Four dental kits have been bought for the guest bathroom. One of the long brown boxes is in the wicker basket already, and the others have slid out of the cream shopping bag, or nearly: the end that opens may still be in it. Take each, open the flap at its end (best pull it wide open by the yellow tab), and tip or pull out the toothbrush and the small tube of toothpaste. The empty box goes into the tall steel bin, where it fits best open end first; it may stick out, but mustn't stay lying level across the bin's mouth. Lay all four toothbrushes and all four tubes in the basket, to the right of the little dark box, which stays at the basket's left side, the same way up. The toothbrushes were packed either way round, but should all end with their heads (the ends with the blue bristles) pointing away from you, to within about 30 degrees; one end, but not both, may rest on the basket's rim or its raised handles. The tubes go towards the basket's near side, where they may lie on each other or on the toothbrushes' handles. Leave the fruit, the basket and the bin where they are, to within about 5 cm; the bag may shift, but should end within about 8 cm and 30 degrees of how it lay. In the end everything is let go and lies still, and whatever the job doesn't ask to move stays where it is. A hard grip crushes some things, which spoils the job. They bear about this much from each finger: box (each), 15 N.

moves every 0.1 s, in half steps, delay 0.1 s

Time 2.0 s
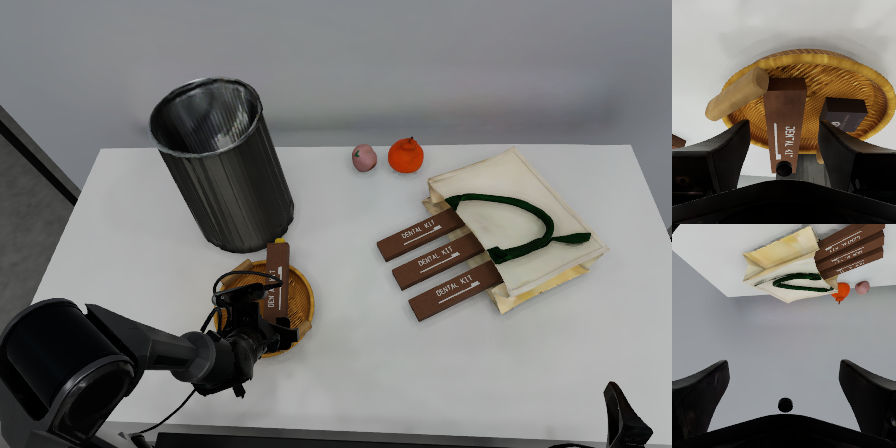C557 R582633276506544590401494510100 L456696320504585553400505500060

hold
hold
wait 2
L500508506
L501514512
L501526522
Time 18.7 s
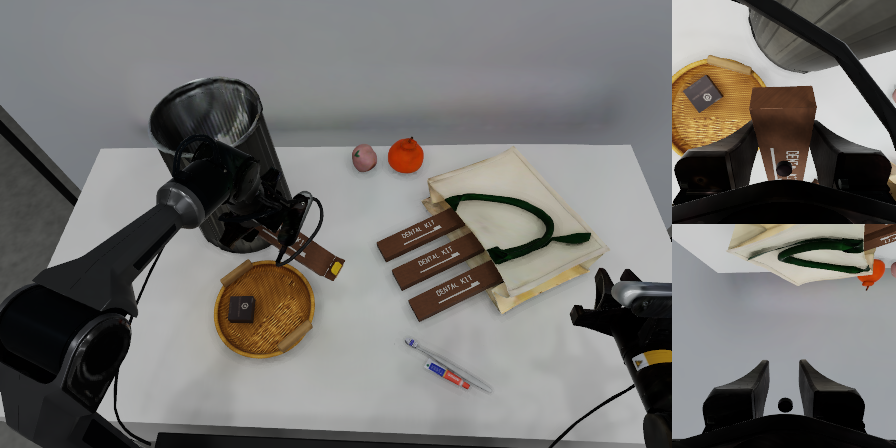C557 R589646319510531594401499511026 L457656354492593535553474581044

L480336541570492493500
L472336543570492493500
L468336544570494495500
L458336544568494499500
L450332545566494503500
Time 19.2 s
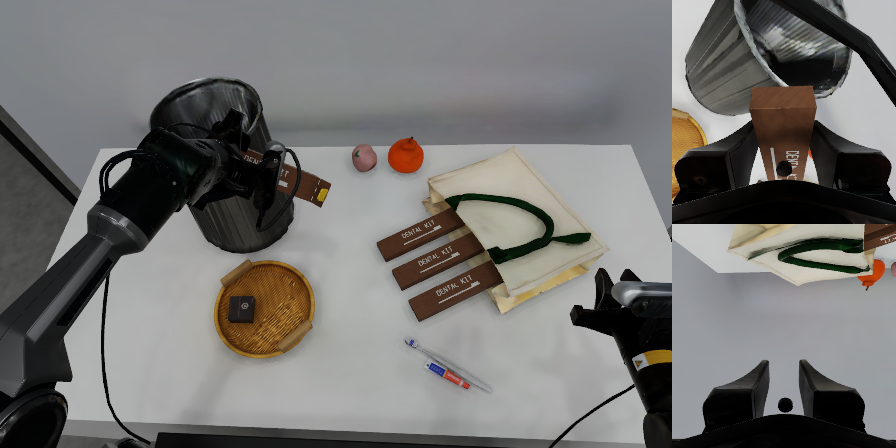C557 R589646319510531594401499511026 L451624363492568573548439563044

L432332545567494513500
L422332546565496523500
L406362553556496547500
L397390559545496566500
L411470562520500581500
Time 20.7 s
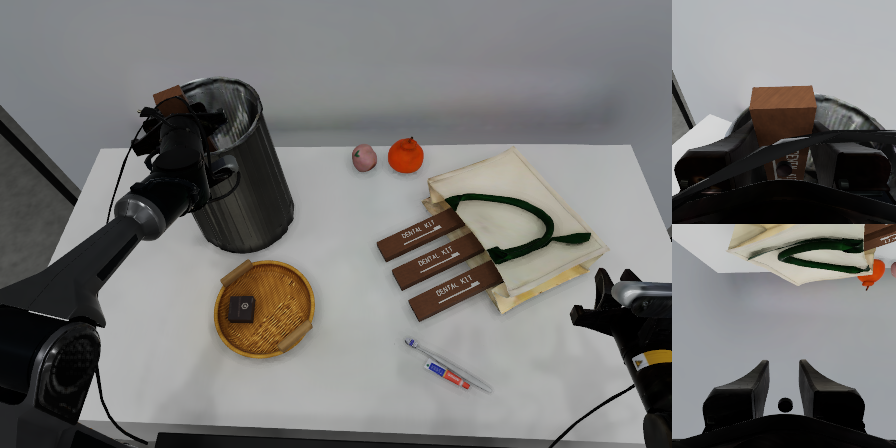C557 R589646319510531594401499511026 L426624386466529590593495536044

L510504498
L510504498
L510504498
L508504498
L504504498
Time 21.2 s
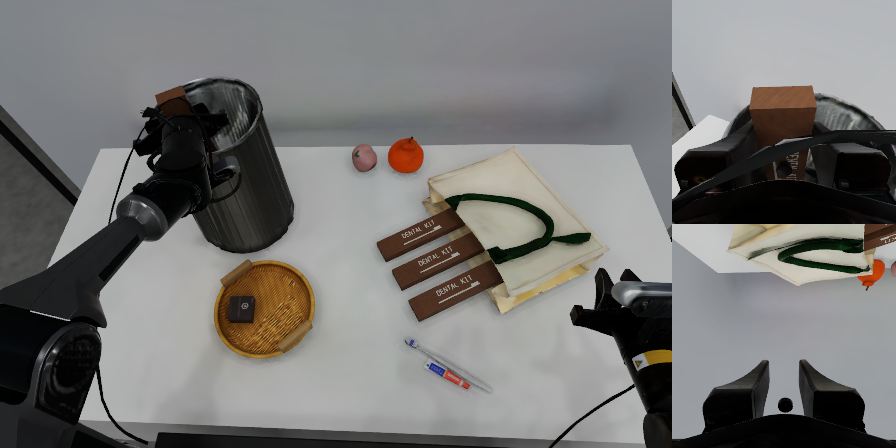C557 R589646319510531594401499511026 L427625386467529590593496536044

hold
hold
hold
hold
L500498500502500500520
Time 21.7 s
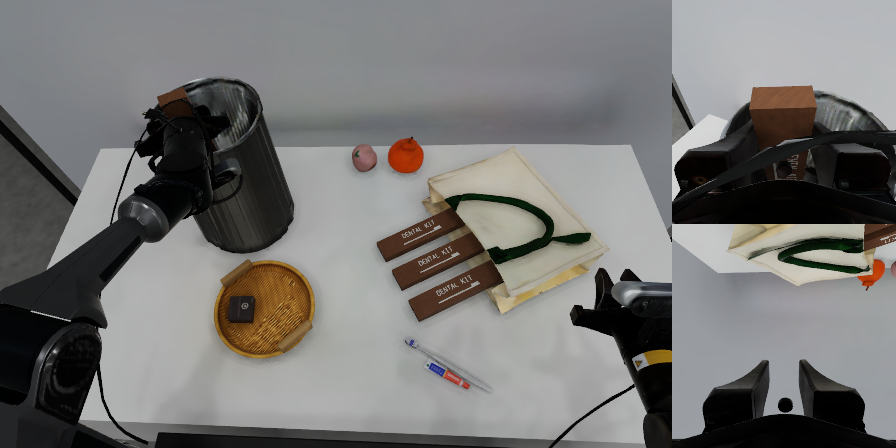C557 R589646319510531594401499511026 L428625386467529590593497535044

L500498500502500500520
L500498500500500498510
hold
L505486480505492488500
L508470462509484478500
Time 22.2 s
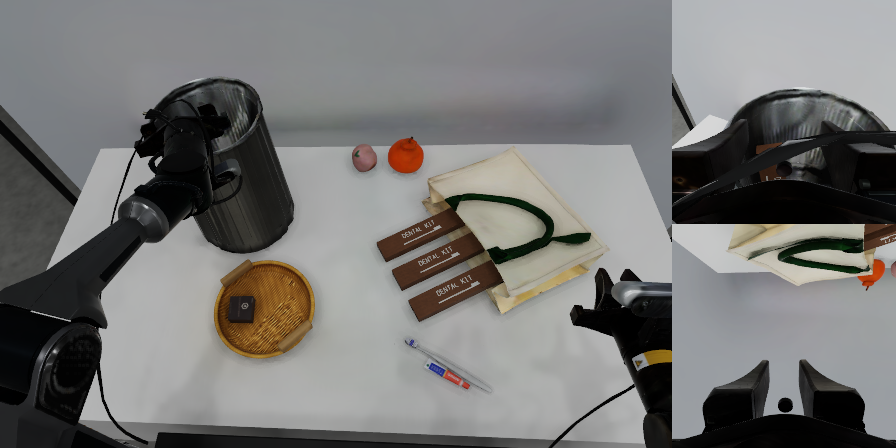C557 R589646319510531594401499511026 L428625386467529590593497536063

L519468429514472451500
L525474407517462431500
L535506404514456417494
L542532412510452411494
L548560426508450412495
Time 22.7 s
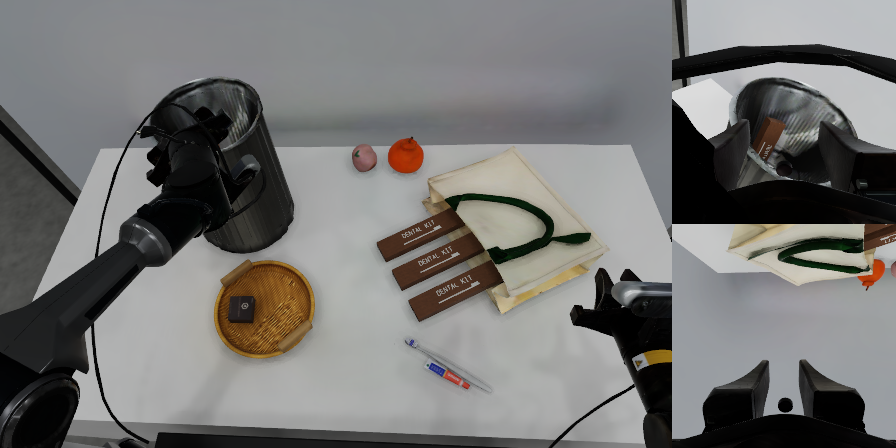C557 R589646319510531594401499511026 L434622371460535584576461553059

L555576435506448412500
L563586443504444414500
L570598449502442416500
L576604452502438420494
L580600458504434422494
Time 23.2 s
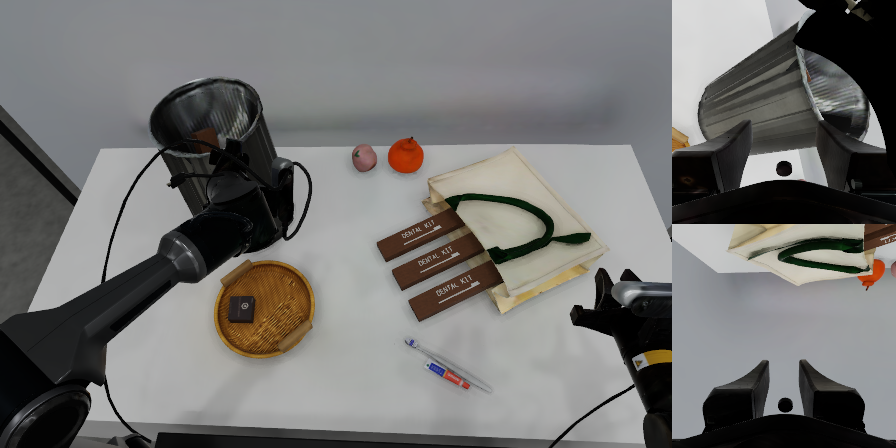C557 R589646319510531594401499511026 L447638358457558569519430569055

L584596460504430424495
L588596460504426426500
L590594458503422430500
L592592455501420434500
L594588455501418438494
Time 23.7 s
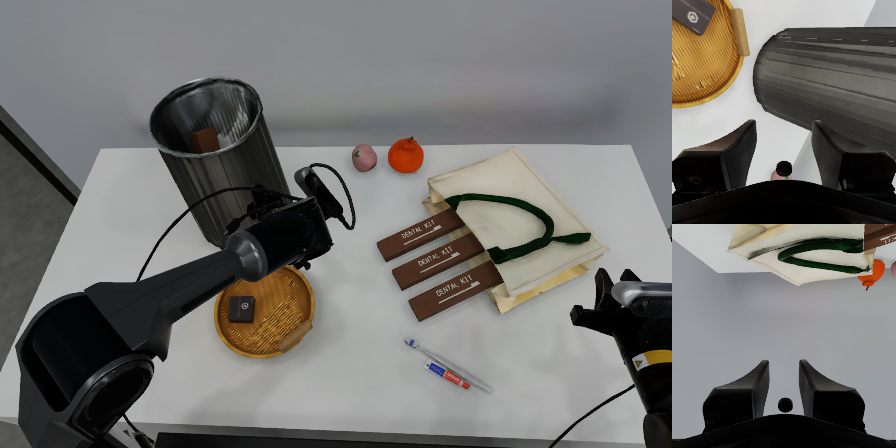C557 R589646319510531594401499511026 L464658349461577550451437560049

L596584453501416440494
L598578453499414442495
L602574451497414444500
L606568451495412446500
L610564451493412448500
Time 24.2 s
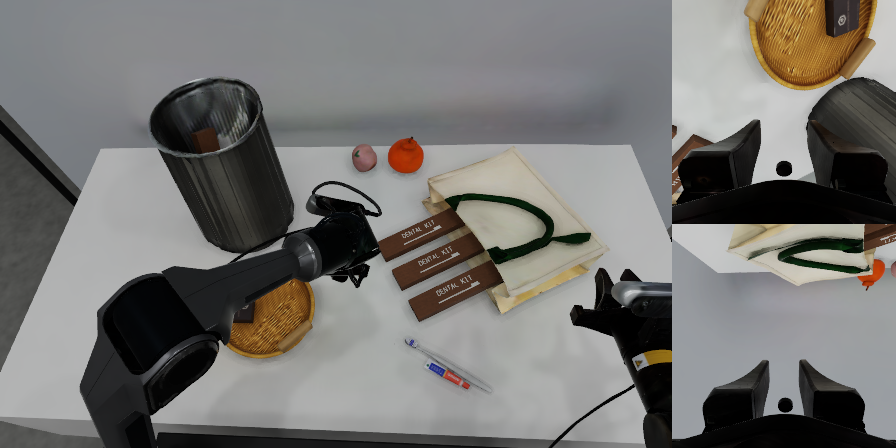C557 R589646319510531594401499511026 L482675339470591529408465516041

L614558452490410450495
L618552452488410453495
L622548454484410455495
L626544454482410457500
L624542456480410461500
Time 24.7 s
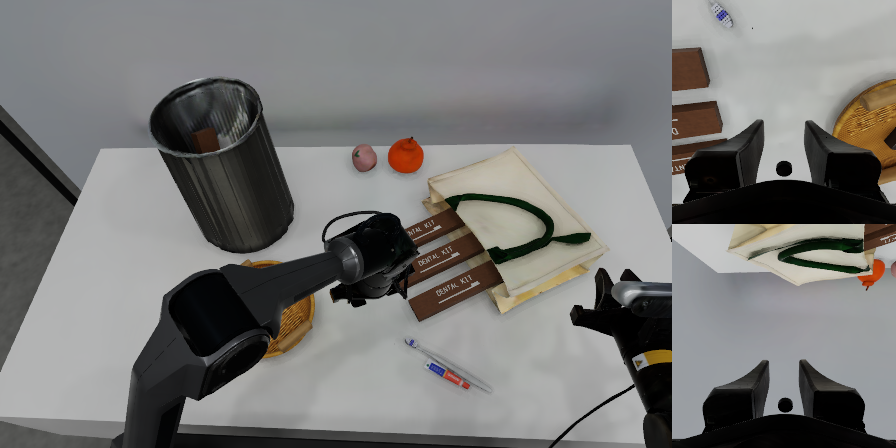C557 R589646319510531594401499511026 L504687329488599508410493458035

L624540458478410465500
L601532469483428473500
L579524476487444479500
L548512490493468486500
L528504499498484490500
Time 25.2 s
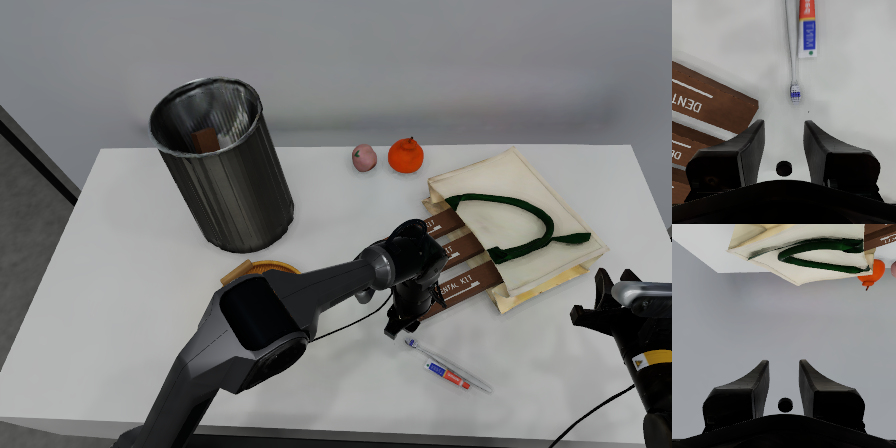C557 R589646319510531594401499511026 L522695321504600495441498420034

L518498505500492492500
L514498505500496494500
L512498505500496494500
L512498505502496494500
L508498506
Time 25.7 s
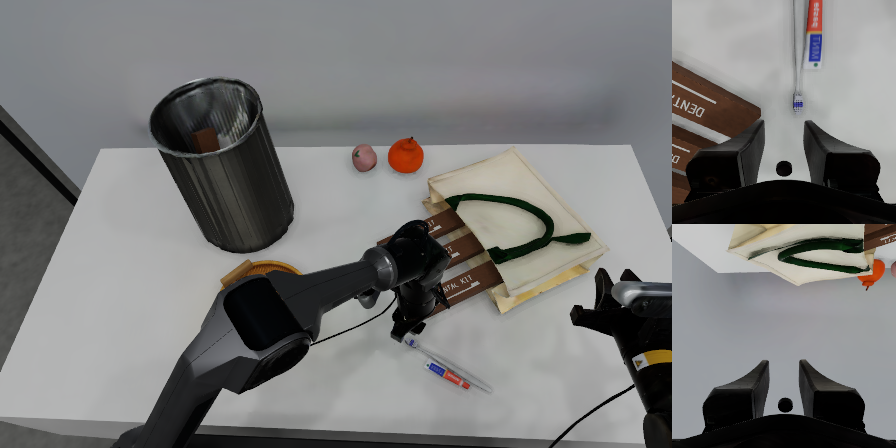C557 R589646319510531594401499511026 L524696320506600494444498417034

L504500506
L502500504
hold
hold
hold
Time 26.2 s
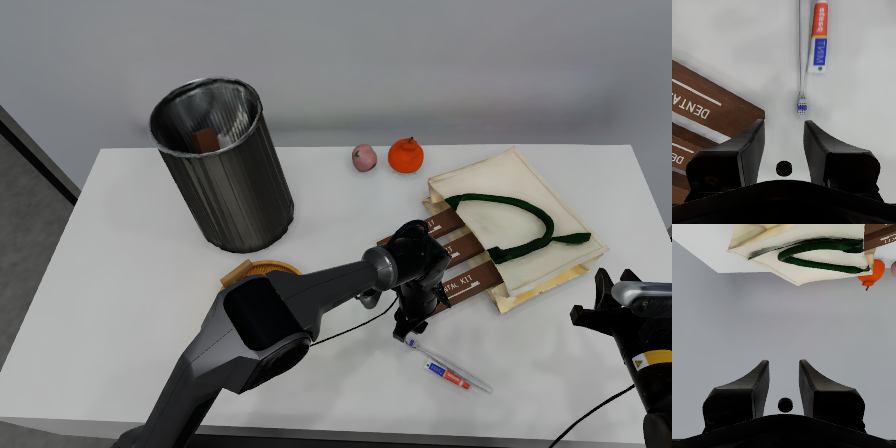C557 R589646319510531594401499511026 L525696321508600494445500417034

L504510492
L505518482
L510542463
L515562443498502504500
L513574445
L510576455
L501562476
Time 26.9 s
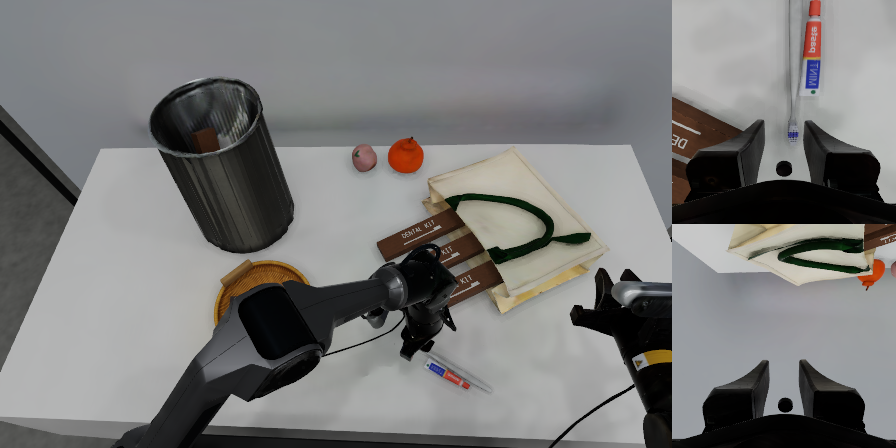C557 R589646319510531594401499511026 L528704315508600495445500416034

L497548486
L496528490
L496516490
L496510490
L494508490
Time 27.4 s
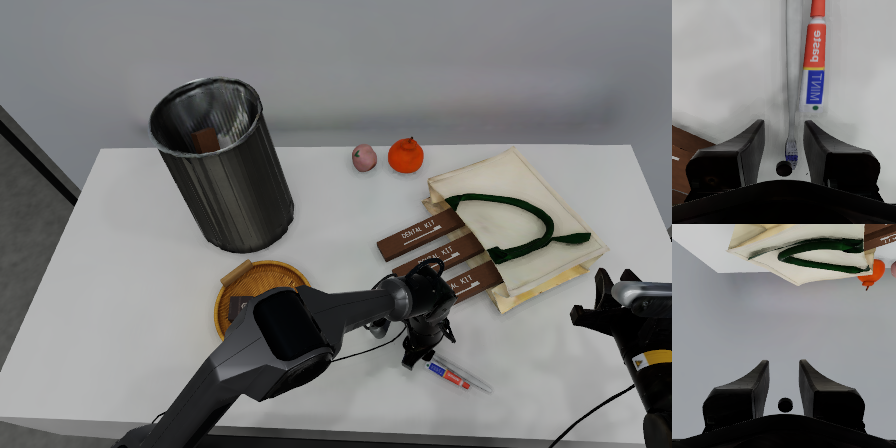C557 R589646319510531594401499511026 L529711314509600495445501416034

L494506490
L496504494
L500502496498500500472
L500500498498500500472
L500500500500500500486
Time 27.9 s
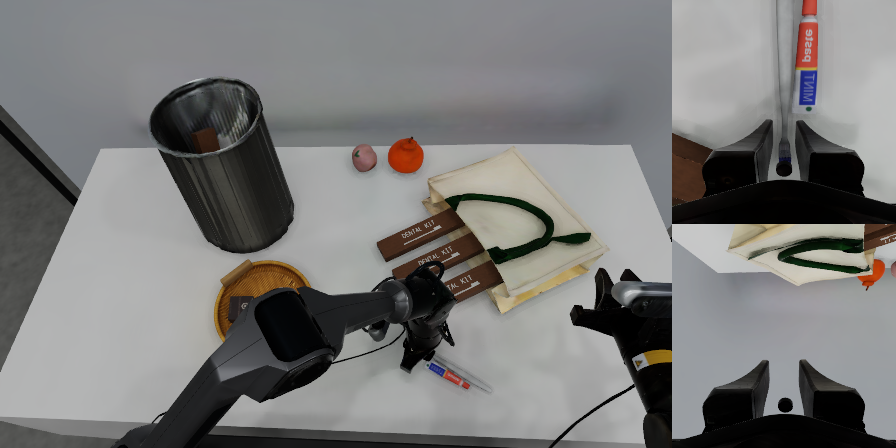C557 R589646319510531594401499511026 L528712312508600494445499416012

hold
hold
hold
hold
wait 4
L500500500500500500528
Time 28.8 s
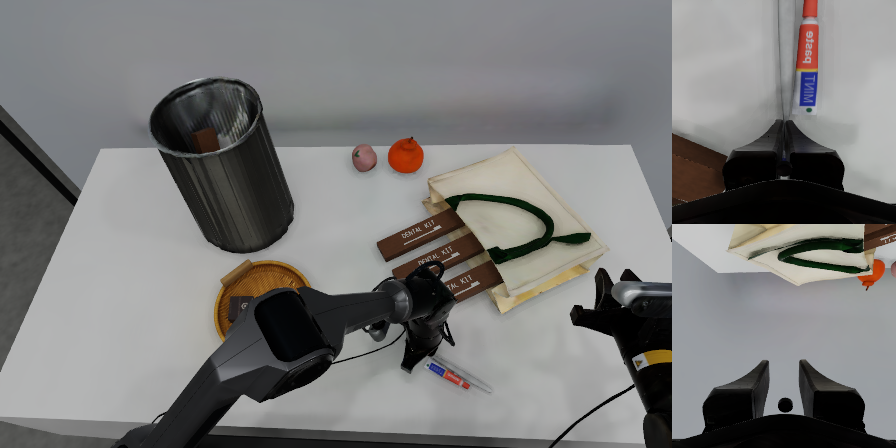C557 R589646319510531594401499511026 L528712312508600494445500416002

L500500500500500500528
L500486500500500500515
L500470500
L498430502500500496500
L498392504500498490500
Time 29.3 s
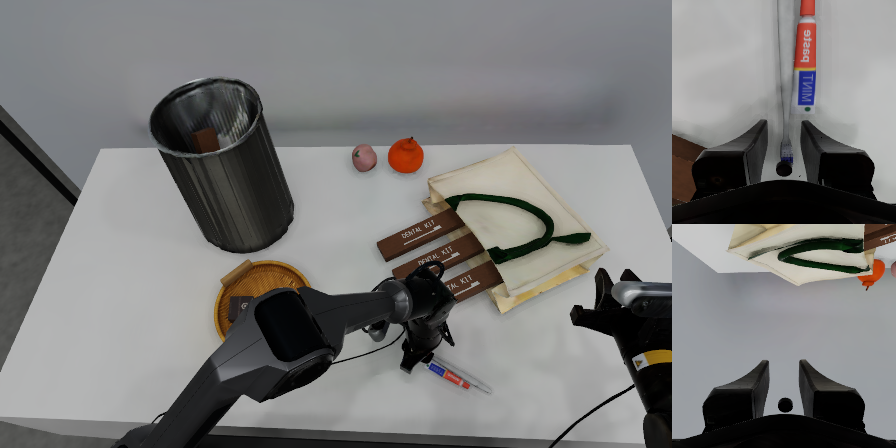C557 R589646319510531594401499511026 L528711312507600494445499416029

L489392529500500492500
L480412551500500496500
L479454555500500502500
L486480549502500504500
L494490532
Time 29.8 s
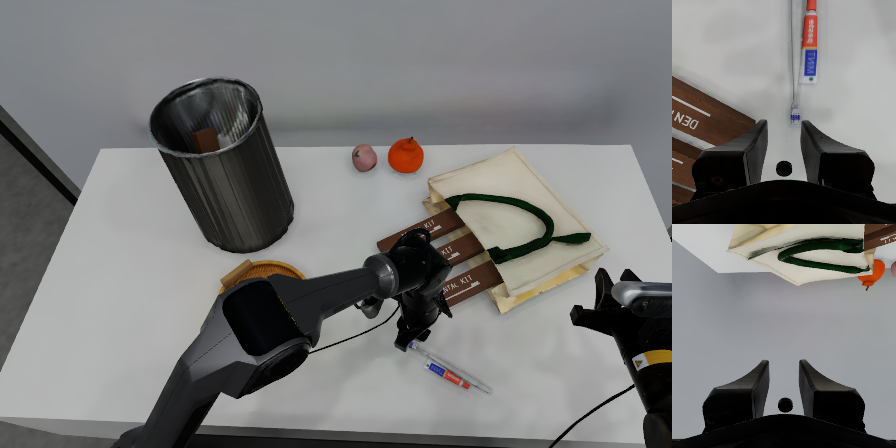C557 R589646319510531594401499511026 L525697318509599493445499416029

L497498516
L498496510
L500492508
L500492510
L500492510
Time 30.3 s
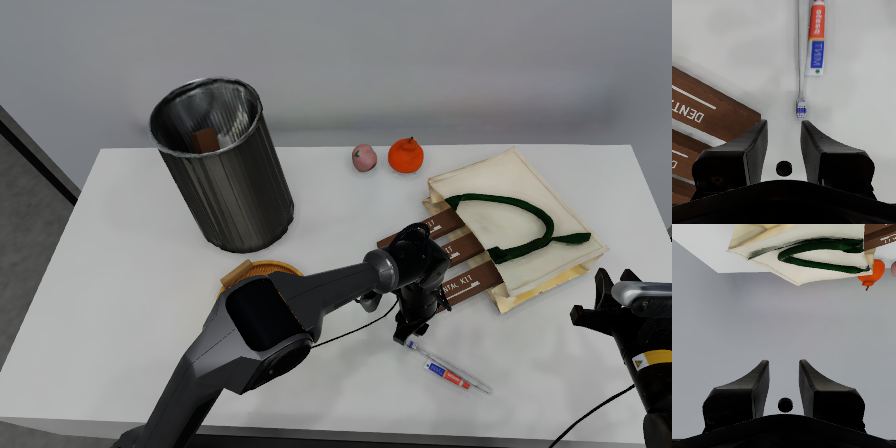C557 R589646319510531594401499511026 L525697320508599494445499416029

L500492508
L500494506
L500496504
L500498502
hold
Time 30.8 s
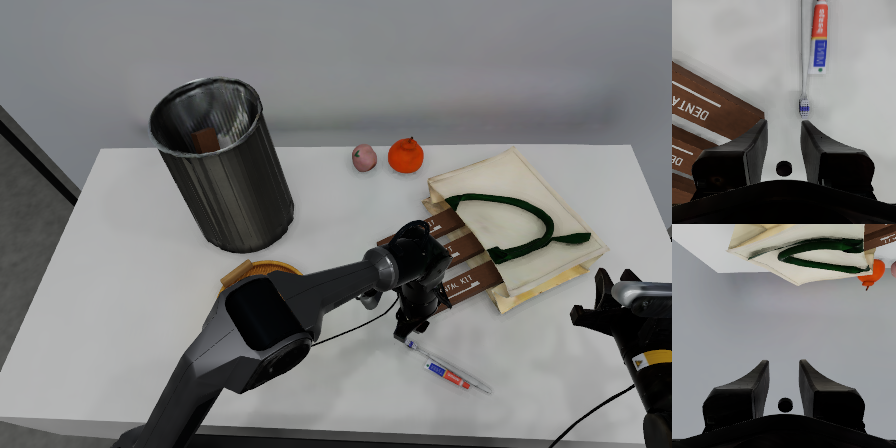C557 R589646319510531594401499511026 L525696321508600494445499417029

hold
L504510490
L505518482
L510540461500498500500
L515560443
L517572445
L514576455
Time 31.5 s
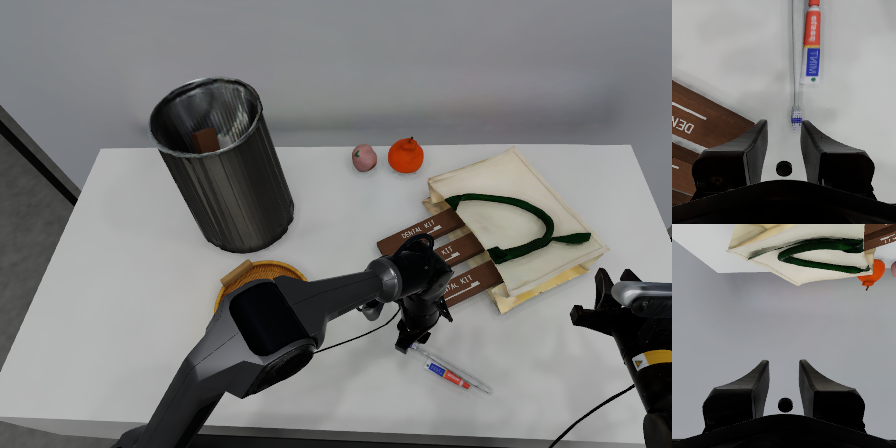C557 R589646319510531594401499511026 L526701316508600494445499417029

L507566474
L503552486
L502532490
L502518490
L500512490
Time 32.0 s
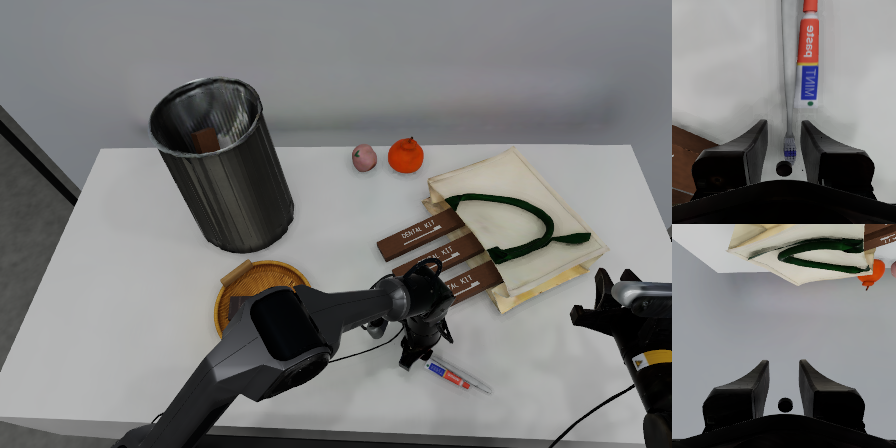C557 R589646319510531594401499511026 L527711313508600495445500417029

L500510490
L499510488
L497510488
L498510490498498502477
L500506494498498502477
L502502496498498500490
hold
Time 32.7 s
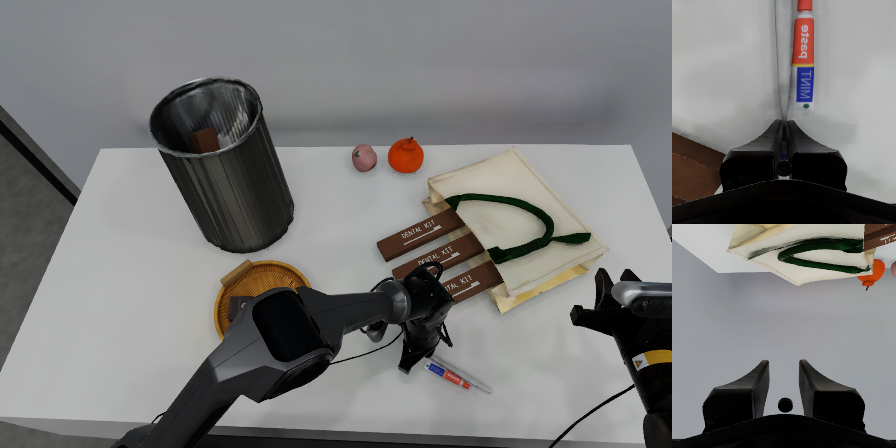C557 R589646319510531594401499511026 L527712312507600494446499416004

hold
hold
hold
hold
hold
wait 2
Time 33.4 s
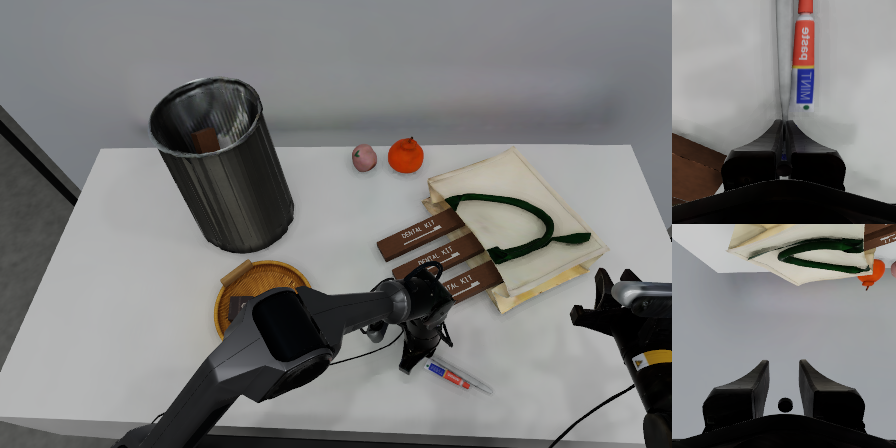C557 R589646319510531594401499511026 L527712312507600494446499416003

L500500502500500500517
L500500502500500500517
L500500502500502500508
L502498502
L502496504
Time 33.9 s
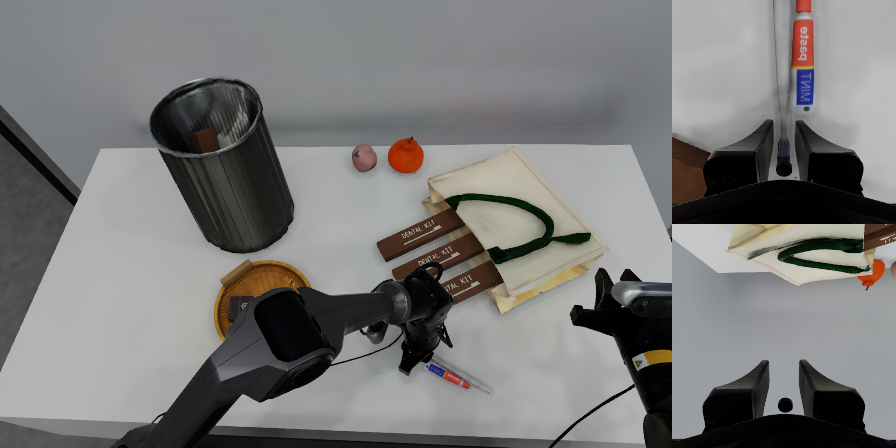C557 R589646319510531594401499511026 L527713311507600493446498416019

L502498502
L500500502
hold
L500502502
L500504502
L500504502
L500504502
L500504502
L500504502
L500504502
L500506502
L500506500
L498508500
L498508500
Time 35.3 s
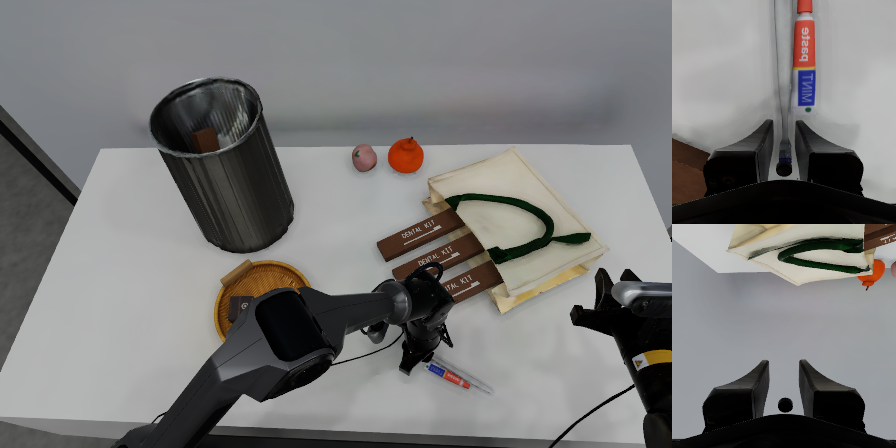C557 R589646319510531594401499511026 L527713312507600493446498416019

L498506500
L498506500
L498506500
L498506500
L498506500
L500500500
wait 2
L500498500
L498498500
hold
L498496500
L498496500
L498496500500500500486
L498496500500500500486
L496496498
L496496498
L496496498
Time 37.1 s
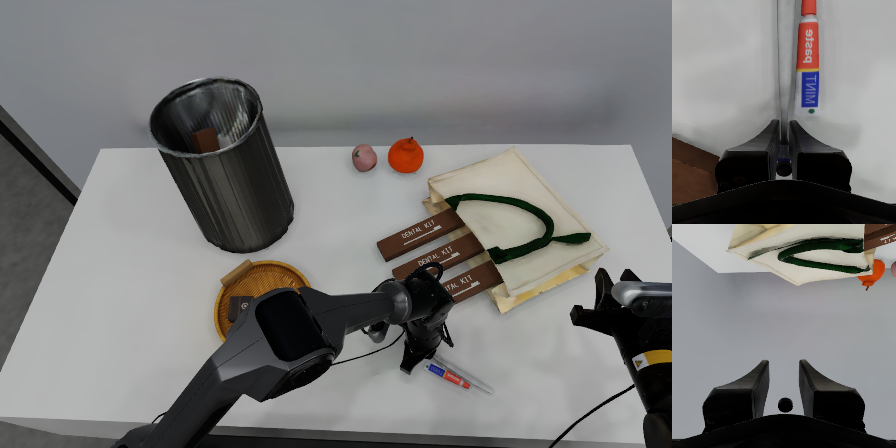C557 R589646319510531594401499511026 L528713312508599494446500416009

L496496498
L496496498
L496496498
L496498498
L496498498
L496498498
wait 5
L502480502
L502464502
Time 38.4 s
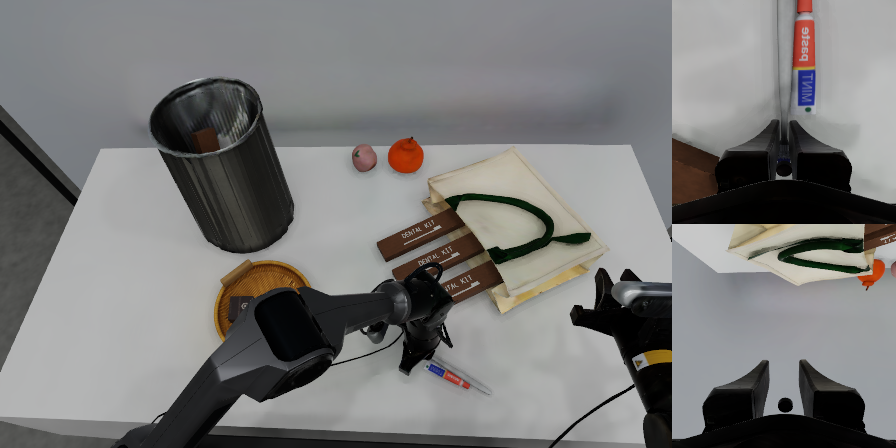C557 R589646319510531594401499511026 L527713312507600494445498416009

L494430506500504498500
L491404510502508498500
L453400526502528500500
L416408542502544502500
L379446560502556508500
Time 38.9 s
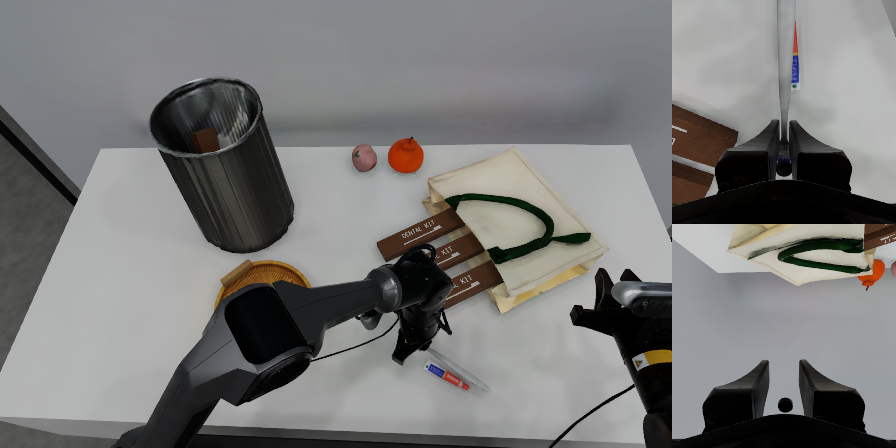C557 R589646319510531594401499511026 L522698313506599492438497421009

L361478567503562512500
L355498571501566514500
L353504571501570514500
L355496571501572512500
L355488571502572510500
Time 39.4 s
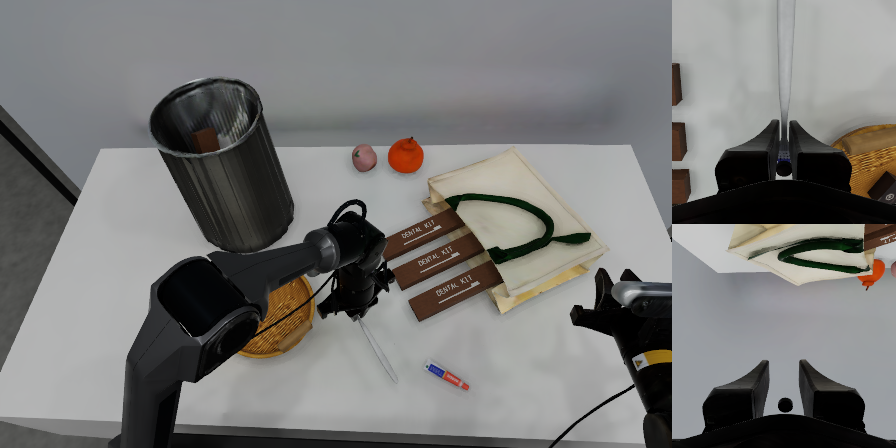C557 R589646319510531594401499511026 L493694325494599489411489455009

L355482571502572510500
L355482571504572510500
L362502577505570516500
L366522581505566520500
L403548567505550518500
